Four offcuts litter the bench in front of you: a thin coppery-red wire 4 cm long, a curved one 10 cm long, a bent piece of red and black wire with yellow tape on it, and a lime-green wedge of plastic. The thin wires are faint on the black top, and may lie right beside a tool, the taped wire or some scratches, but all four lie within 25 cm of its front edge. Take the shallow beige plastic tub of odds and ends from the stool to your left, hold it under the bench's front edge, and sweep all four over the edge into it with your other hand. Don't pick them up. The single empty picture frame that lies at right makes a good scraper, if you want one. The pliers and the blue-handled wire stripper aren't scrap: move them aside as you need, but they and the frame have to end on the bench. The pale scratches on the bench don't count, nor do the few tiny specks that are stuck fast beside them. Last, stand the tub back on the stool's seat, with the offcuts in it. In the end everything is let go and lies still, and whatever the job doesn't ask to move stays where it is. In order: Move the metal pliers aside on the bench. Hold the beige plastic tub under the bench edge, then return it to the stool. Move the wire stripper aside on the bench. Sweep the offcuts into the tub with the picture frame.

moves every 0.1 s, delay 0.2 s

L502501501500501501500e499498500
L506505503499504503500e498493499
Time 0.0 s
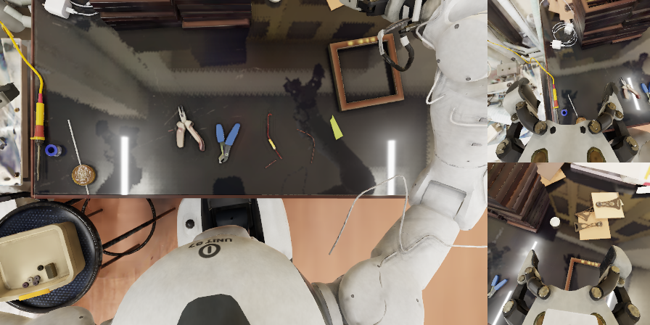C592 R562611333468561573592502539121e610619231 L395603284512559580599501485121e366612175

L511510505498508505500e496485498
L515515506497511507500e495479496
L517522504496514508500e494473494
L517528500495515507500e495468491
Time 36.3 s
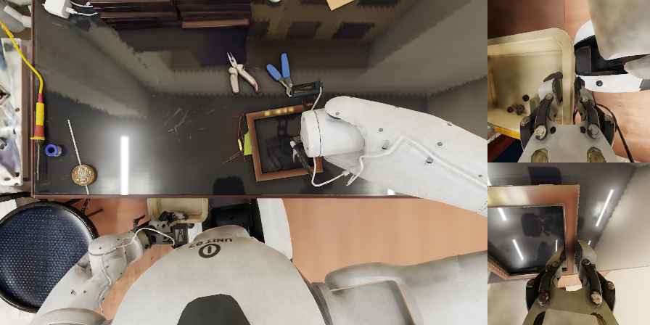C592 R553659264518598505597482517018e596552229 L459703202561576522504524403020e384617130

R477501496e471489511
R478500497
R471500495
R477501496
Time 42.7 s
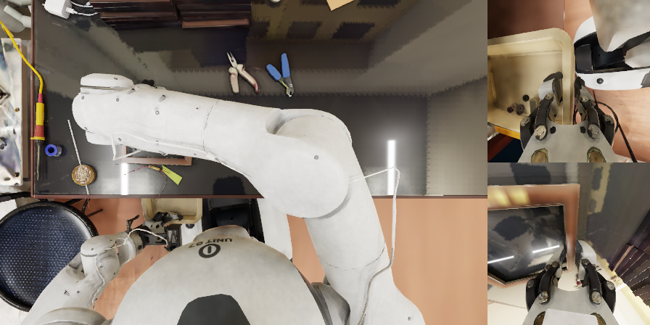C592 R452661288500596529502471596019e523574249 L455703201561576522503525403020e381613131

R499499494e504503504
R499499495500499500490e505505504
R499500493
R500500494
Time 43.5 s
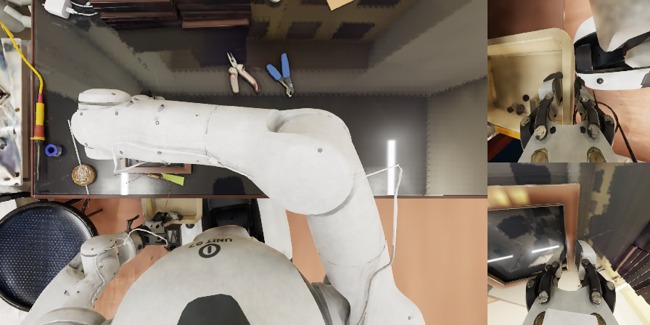C592 R451661282499596529500471596019e524574250 L455703201561576522503525403020e381613131

R501498502
R501498502
R501499502
hold
hold
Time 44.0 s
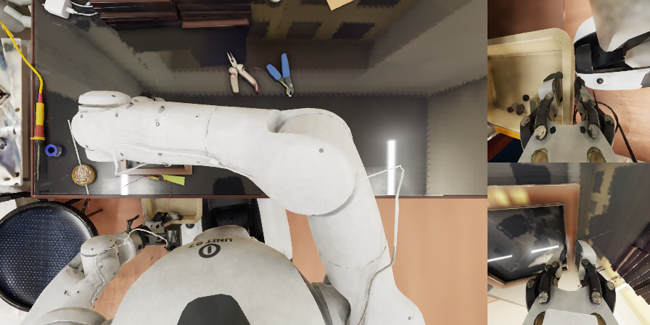C592 R451661282499596529499471596019e524574250 L455703201561576522503525403020e381613131

hold
R501499492501501500490
R501498484
R500499478
R500500478501500500490
R500501478
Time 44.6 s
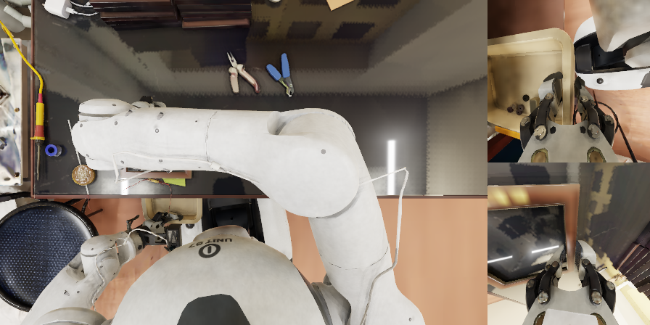C592 R451660278499595530500470595019e524572250 L455703201561576522503525403020e381613131

R499501477e502502502
R499501478e501503502
R499502480
R500501485
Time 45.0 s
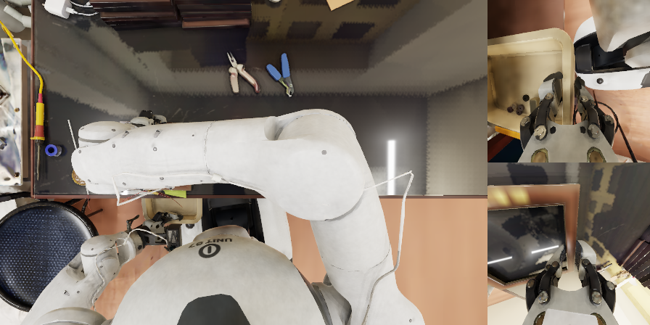C592 R451660271499595531501469595019e524571249 L455703201561576522503525403020e381613131

R500501491
R499501492
R499501491501499500490
R499501489
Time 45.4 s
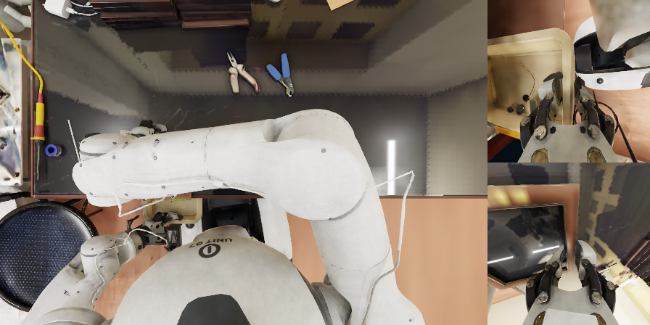C592 R451660266499595531501469595019e524571249 L455703201561576522503525403020e381613131

R500501490
R500501491
R499501492
R499501494
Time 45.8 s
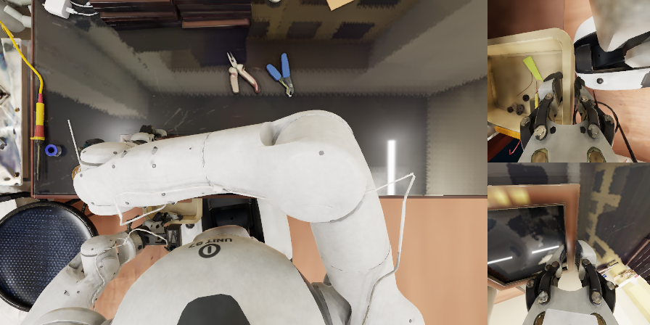C592 R451660263499595532500468595019e524571249 L455703201561576522503525403020e381613131

R499500496
R500500498
R500501498
R500501498
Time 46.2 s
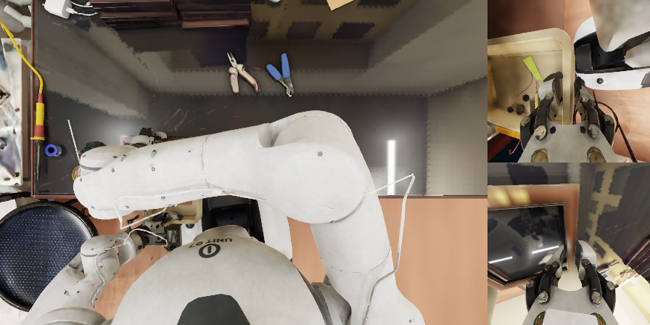C592 R451660262499595532500468595019e524570248 L455703201561576522503525403020e381613131

R500501498
R500501498
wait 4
R500499504 L496500494500498500490
R500498508498500500490 L493500488500497500490
R499498518497500500490 L487500474500494501490
R500499526496501500490 L483500465499492501490
R501503526497502500490 L480501456497491500490
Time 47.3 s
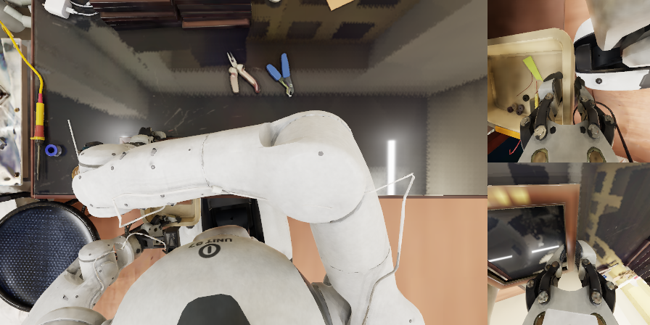C592 R451660263499595530498470595019e524571249 L453703198560576525508526404020e382608129

R501506523 L479501457498490500490
R501506516499501500490 L477503456498490501490
R501504511 L478503456498491501490
R501502507 L479498461498491501490e511468493
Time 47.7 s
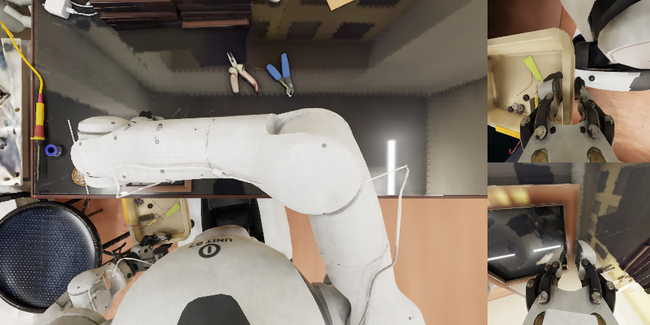C592 R451661271499597526499474597018e525574250 L446703184557575533521526406020e385593122

R501501505 L481493466498491501490e511469495
R501500503500500500515 L486484477499493501490
R501500503500500500515 L490477486499494501490
R501500503500501501512 L493470495500495500490
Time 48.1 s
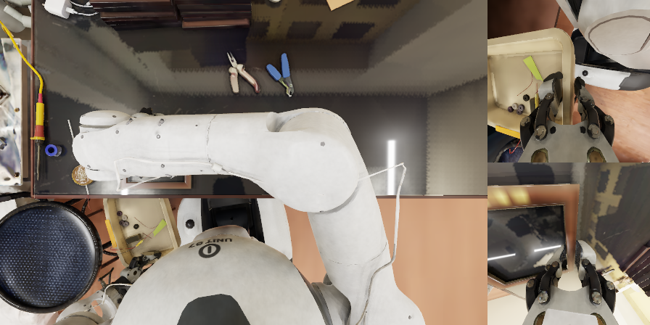C592 R451662273499597526499474597019e525575251 L438700170552576539532525409020e390580119

R501500503 L492469498499495500490
R501492499 L485476502499490501490
R501485495 L480483504500486501490
R503472494500500500509 L472492504500482501490
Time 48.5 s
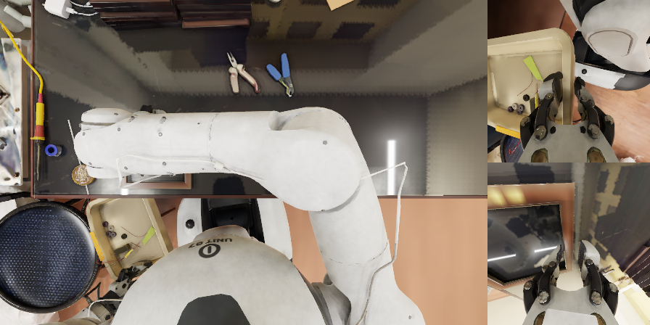C592 R451662273499597526500474597031e526574251 L435689169548576544541525412020e396566118

R506463495500501501509 L468497506499480501490
R520463506496508507505 L464501506499480501490e510497496
R536468517492515512500 L465501507500480501490e508500496
R546471525491519514500 L464501507500480501490
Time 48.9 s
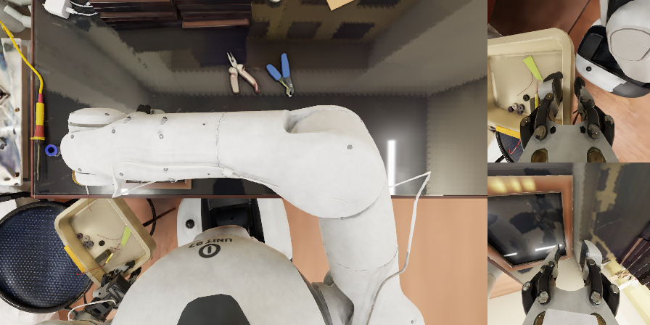C592 R454651271498597524502476597039e531569251 L424685171535576555563524426020e404561116

R547473525491519514500 L464501507500479501490
R541477522492516512500 L464501507500480502490
R535480519493514511500 L464501507500480501490
R523486512495509508500 L464500508500479501490
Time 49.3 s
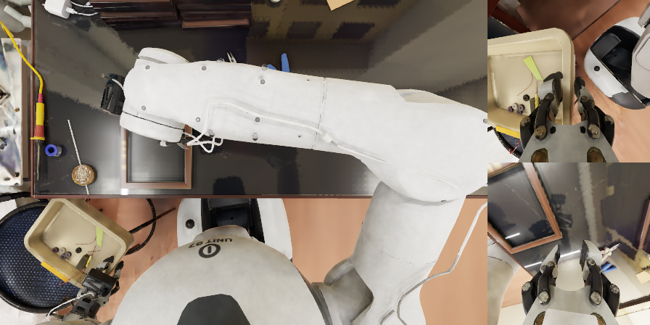C592 R472640280485598514530491595039e555566255 L410685175516576563583524449020e408562114

R515490508497506505500e519495495 L464500508500479501490
R505495502499502502500e507492495 L465499509500480501490
R503497502 L465499509500480501490
L465499509501480501490
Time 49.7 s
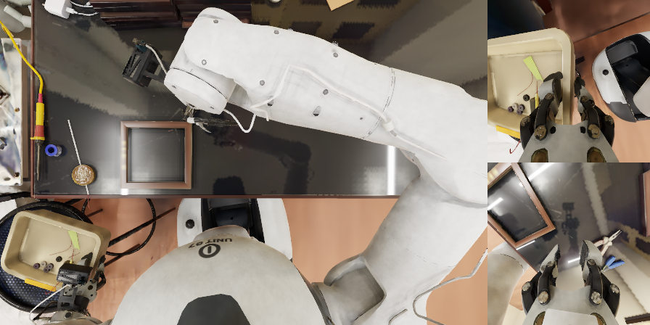C592 R480636285477597509542501591039e568566254 L396686178496577564594524477020e413565111

L465499509501480501490
L466501509501481501490
L468503509501482502490
L474506508500485501490
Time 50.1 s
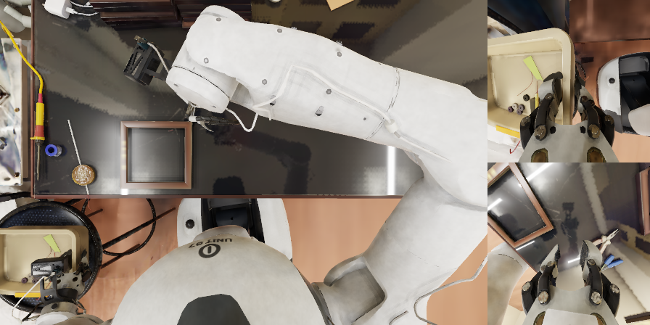C592 R481635285477597510542501591039e568565253 L382686180477577560597524506020e416570108

Re499494497 L480508506501489501490e493519498
Re499493497 L486506505501494501490e493513499
L492505502500496500490
L495502501
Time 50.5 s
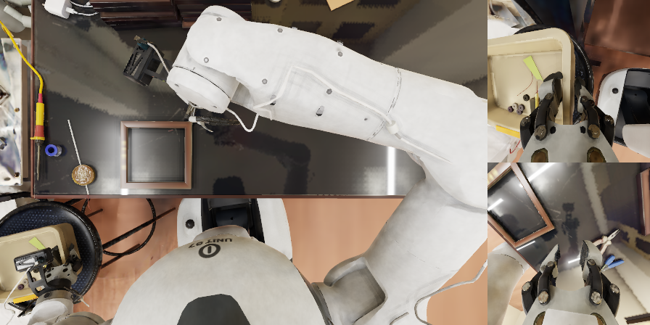C592 R481635285477597510542501591039e568564253 L373688183465576555593525526020e415577106

L497501500
L498501499
L498501499
hold
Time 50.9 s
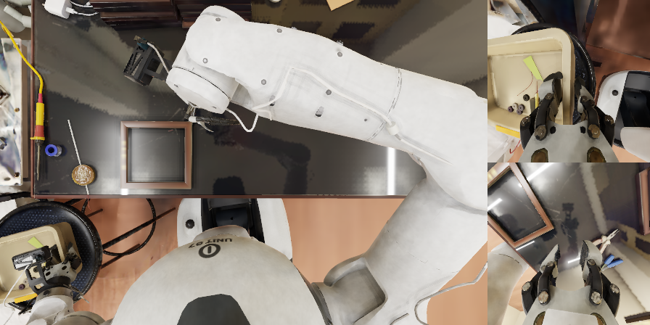C592 R481635285477597510542501591039e568564252 L371689183463576554593524529020e415579106

hold
hold
L500502500
L500505500
L500507499499501500490
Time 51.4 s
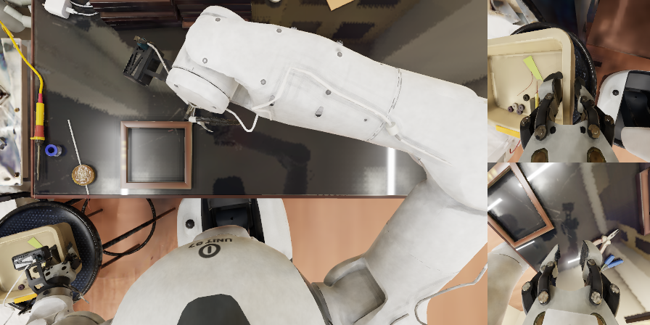C592 R481635285477597510542501591039e568564252 L371690183463576554593525529020e414579106

L500504500
L500504500
L500505500
L500507499
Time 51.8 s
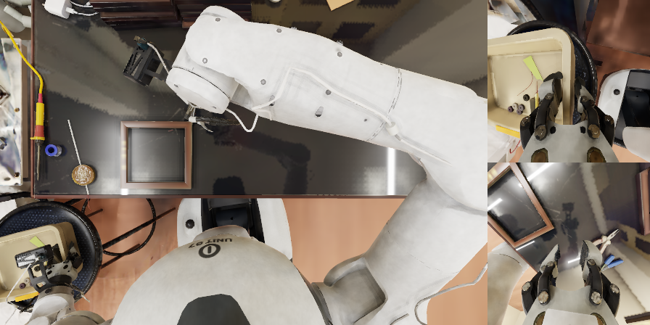C592 R481635285477597510542501591039e568564252 L371691183464576553593525527020e413581106

L500504500
L500504500
L500505501
L501504500
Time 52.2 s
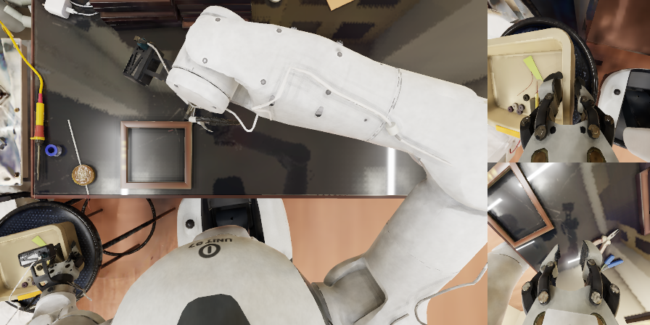C592 R481635285477597510542501591039e568564252 L371694183464577553593525527020e412582106

L501505500
L501506500
L501506499
L500500500500500500490
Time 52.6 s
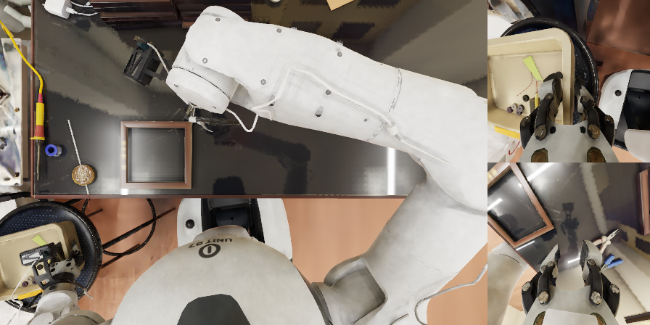C592 R481635285477597510542501591039e568564252 L371695184463576554593526527020e412584106

L500500500
hold
L501501499
L501501499
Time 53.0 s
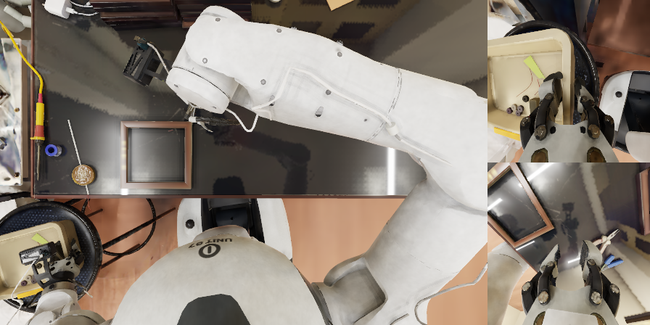C592 R481635285477597510542501591039e568564252 L370695184463575554593526527020e412585106

L501501498500500500521
L501501499500500500521
L501501499500500499517
hold
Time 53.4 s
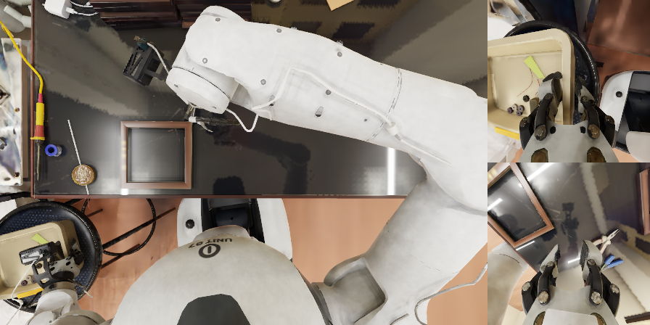C592 R481635285477597510542501591039e568564252 L370695184463575554593526527030e412585106

hold
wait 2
L502497497
L504493494
L507484489
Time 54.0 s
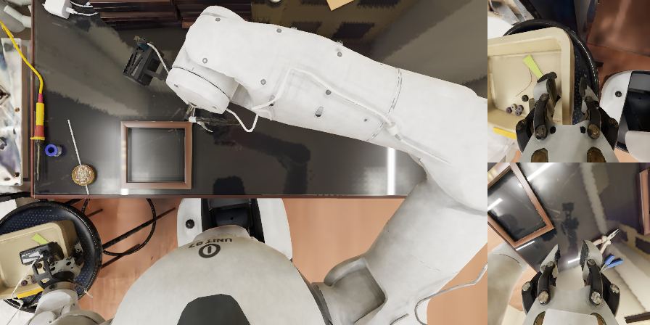C592 R481635285477597510542501591039e568564252 L371695184463575554593526527040e412584106

L510478486
L509472489499499497529
L508468494499500494529
L505465500500501493540
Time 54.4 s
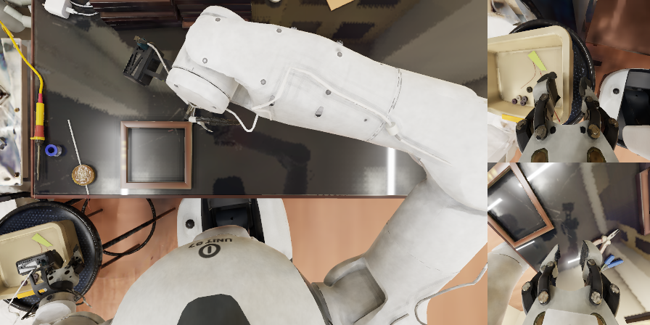C592 R481635285477597510542501591039e568564252 L374688180464576554593524528045e417576106

L503466503500500492539
L501475503499500494539
L499485502499501497522
L500493501500500499509
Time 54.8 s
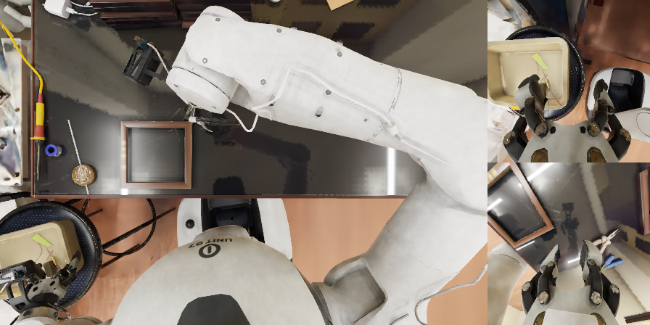C592 R481635285477597510542501591039e568564252 L376675180473579555595513528100e422562109

L500497500
hold
hold
hold
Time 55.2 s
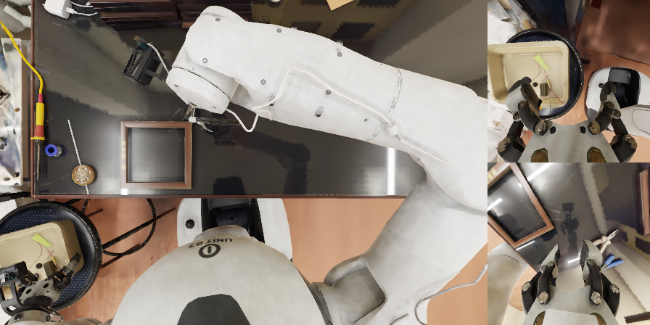C592 R481635285477597510542501591039e568564252 L376672181475580554596512527115e423559110

hold
hold
hold
hold
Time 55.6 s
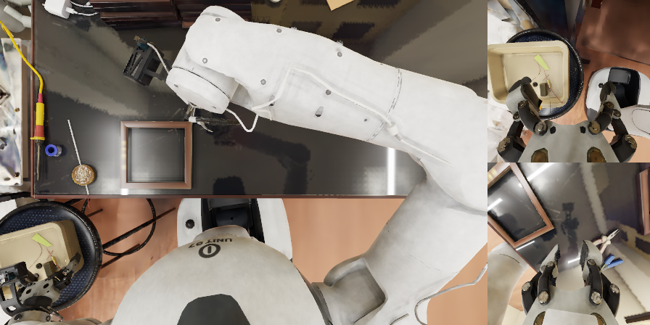C592 R481635285477597510542501591039e568564252 L376672181475580554595512527115e423559110

hold
hold
hold
hold
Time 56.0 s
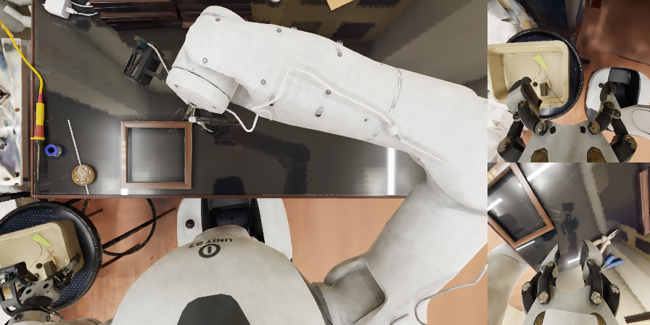C592 R481635285477597510542501591039e568564252 L376672181475580554595512527115e423559110

hold
hold
hold
hold
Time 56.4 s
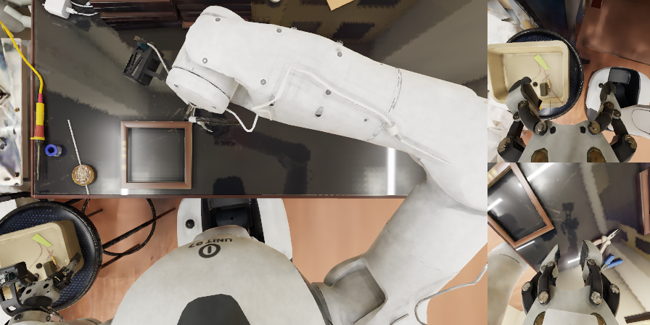C592 R481635285477597510542501591039e568564252 L376672181475580554595512528115e423559110

done
